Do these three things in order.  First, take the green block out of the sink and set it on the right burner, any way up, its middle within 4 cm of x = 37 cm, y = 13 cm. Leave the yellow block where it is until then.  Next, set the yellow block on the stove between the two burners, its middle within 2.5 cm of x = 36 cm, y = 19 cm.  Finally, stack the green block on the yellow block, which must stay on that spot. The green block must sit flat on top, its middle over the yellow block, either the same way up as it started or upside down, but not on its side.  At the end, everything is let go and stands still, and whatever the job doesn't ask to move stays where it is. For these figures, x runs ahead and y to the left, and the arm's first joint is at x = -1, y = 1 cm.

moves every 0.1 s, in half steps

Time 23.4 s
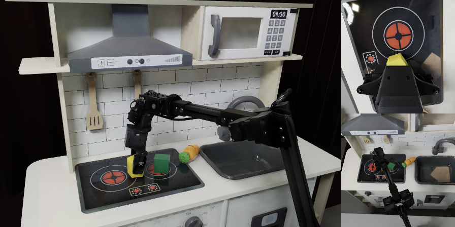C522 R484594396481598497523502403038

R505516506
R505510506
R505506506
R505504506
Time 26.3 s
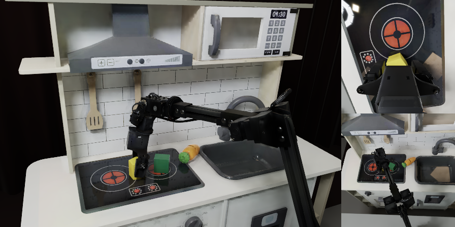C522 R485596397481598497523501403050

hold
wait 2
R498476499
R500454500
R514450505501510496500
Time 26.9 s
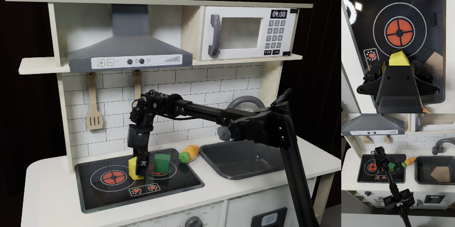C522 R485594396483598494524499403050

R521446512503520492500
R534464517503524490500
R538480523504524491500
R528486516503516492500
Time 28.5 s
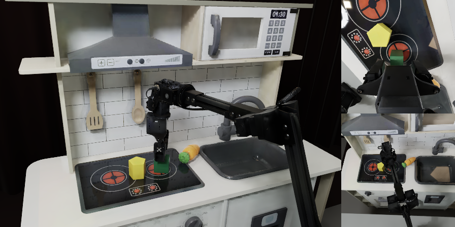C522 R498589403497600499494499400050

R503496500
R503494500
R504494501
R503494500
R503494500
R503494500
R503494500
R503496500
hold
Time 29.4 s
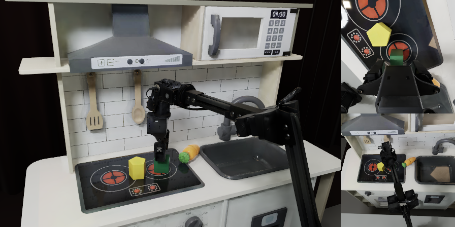C522 R499589403497600500493499400050

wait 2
R501512498
R500524497
R498520499
R498518499
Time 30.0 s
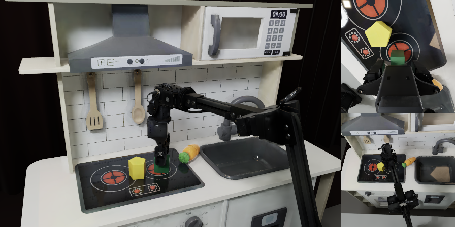C522 R499591403498600499493499400050

R496520499
R497518498
R497516498
R497518498
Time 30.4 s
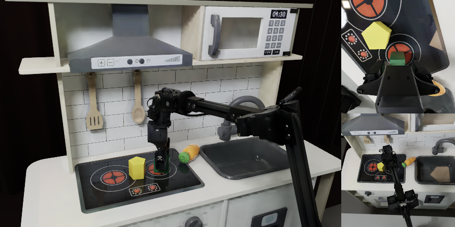C522 R499594403497600500492499400050

R497516500
R496518499
R496520499
R498514499
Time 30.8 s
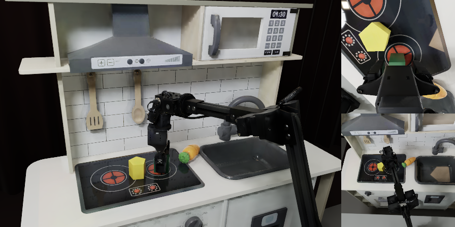C522 R499596403497600500492500400050

R498508499
R497504500
R496504499
R497504500
R496504499
R497504500
R497504500
R497504500
R497502500
R497502500
R496502499
R497502500
R497502500502500501460
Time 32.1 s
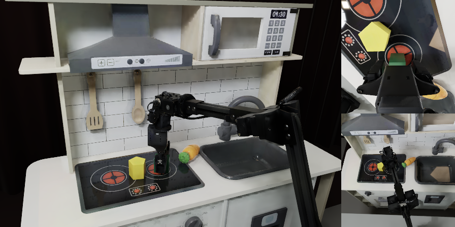C522 R499596403497600500492500400044

R498504499500500500460
R497502498500500500463
R498504499500500500475
R498502499500500500475
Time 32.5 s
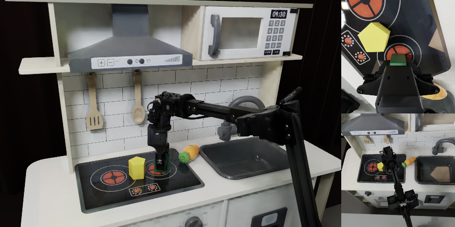C522 R499596403496600501492501400026

R498502499500500500475
R498482499
R497460498
R490446493
R482438494
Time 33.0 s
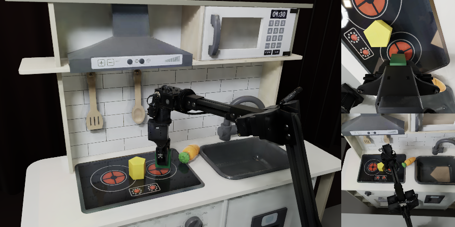C522 R500592402499600498491498400026

R469450488502500501490
R459460482502502501490
R450478474
R448494472
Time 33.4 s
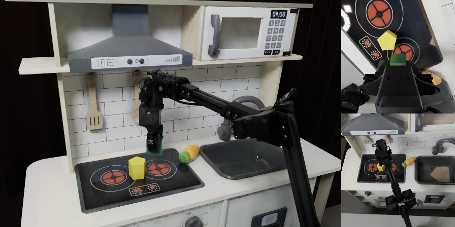C522 R495582400497600500487500401026

R465502480
R470504483
R470504483500500500490
R472504484
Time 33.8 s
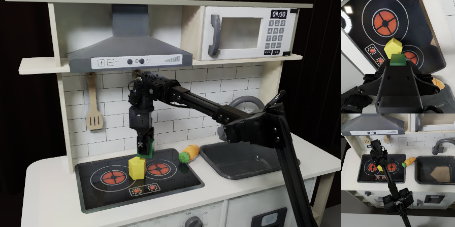C522 R489583398498600500487500401026

R476510485
R481510489
R484512491
R486510492
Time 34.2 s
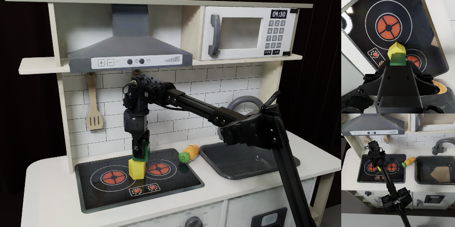C522 R487585396498600500487500401026

R487512493
R490516493
R492514494
R493510493
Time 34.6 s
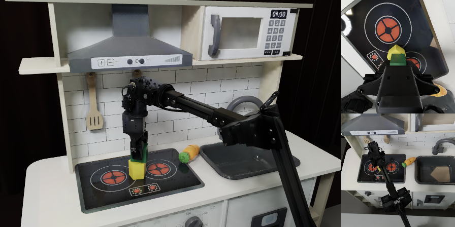C522 R486586397497600501487501401026

R495504494
R495504494
R493504493
R492504494
R492504494
R493504493
R495504494
R492504494
R492504494
R495504494
R495504494
R492504494
R492502494500498500526
R495502494500498500526
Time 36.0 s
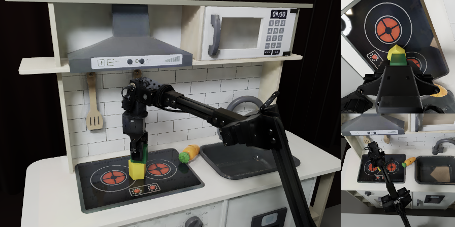C522 R486586397497600501487500401038

R492504494500498500521
R492504494
R493504493
R492504494
R495504494
R495484494
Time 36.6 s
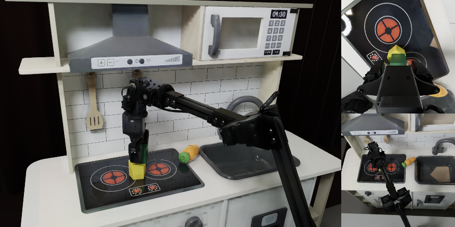C522 R486586396497600501487500401051

R496464495502498501500
R514452498507498507500
R527444500514498515500
R545448506514500518500
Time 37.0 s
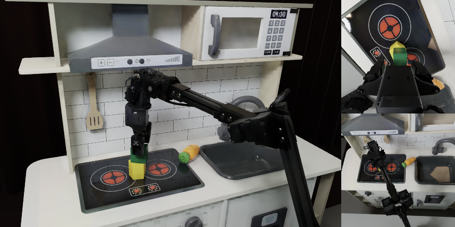C522 R488579395492600505488504401051

R554456507514498518500
R541474508507502510500
R536480509507502507500
R531486505507500507500
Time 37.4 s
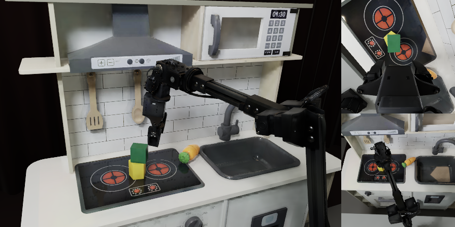C522 R496575397486598512487510401051

R532488503506500509500
R525486503504500508500
R520490502504500505500
R518492503504500505500
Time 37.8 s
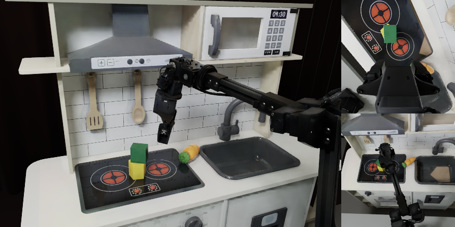C522 R501573398483597515487513402051

R516494502
R515494503502500504500
R513494502504500505500
R514494501503500507500
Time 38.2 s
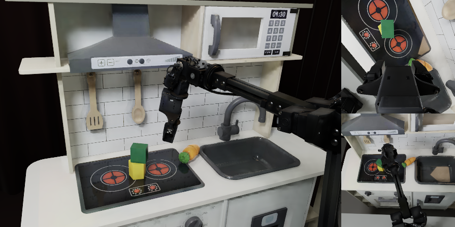C522 R504572398481597517486514402051

R512492501
R507496500
hold
hold
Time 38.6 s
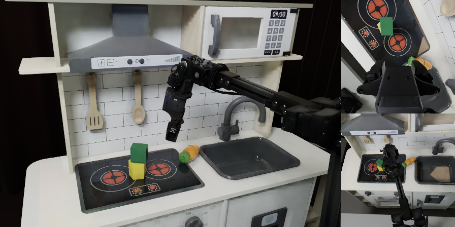C522 R505572399480596517486515402051

hold
hold
hold
hold
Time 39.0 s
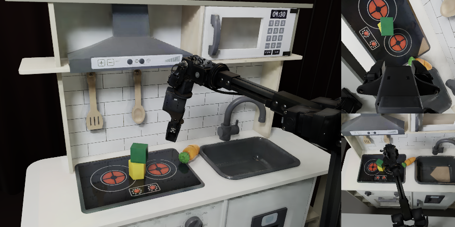C522 R505572398479596517486514402051

hold
hold
hold
hold
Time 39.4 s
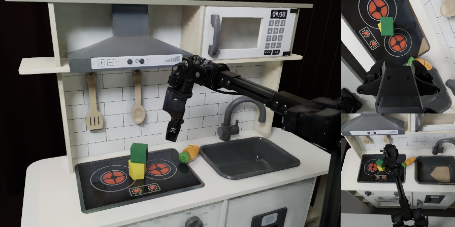C522 R505572398479596517486514402051

hold
hold
hold
hold
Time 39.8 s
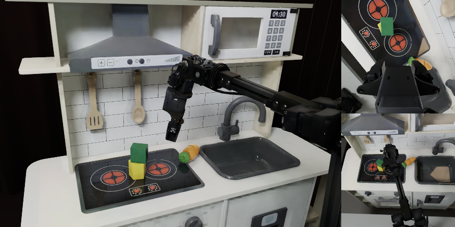C522 R505572398479596517486514402051

hold
hold
hold
hold
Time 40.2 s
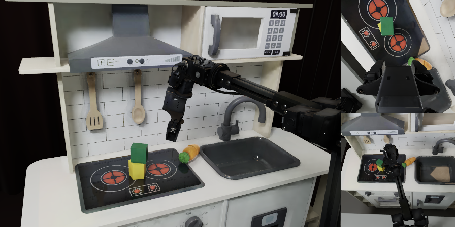C522 R505572398479596517486514402051

done
